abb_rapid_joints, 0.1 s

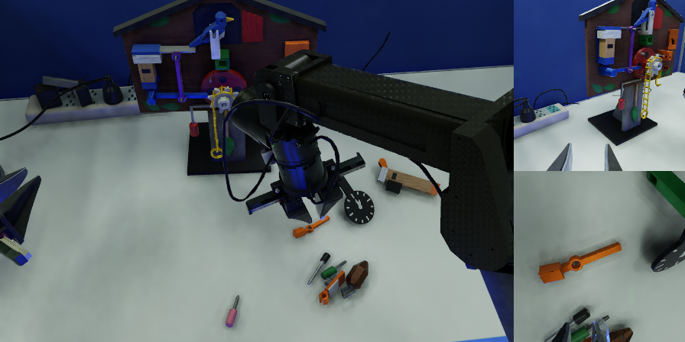R joints 34 131 116 -80 13 23, 368 -101 65, 0 -25 -97, 20 -95 24, 14. L joints 18 91 21 83 55 -7, 363 272 187, 79 -60 9, -60 -80 -1, 20. Camera -43 22 618, 68 -6 -73, -9 -100 0
T_ROB_R: MoveAbsJ [34.0,131.3,115.7,-80.3,12.6,23.3], vmax, fine, tool0;
T_ROB_R: g_MoveTo 13.6;
T_ROB_L: MoveAbsJ [18.2,91.2,20.8,82.6,55.0,-7.2], vmax, fine, tool0;
T_ROB_L: g_MoveTo 20.5;

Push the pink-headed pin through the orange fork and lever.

T_ROB_R: MoveAbsJ [35.9,132.0,117.6,-83.1,15.6,7.6], vmax, fine, tool0;
T_ROB_R: g_MoveTo 12.9;
T_ROB_L: g_MoveTo 19.2;
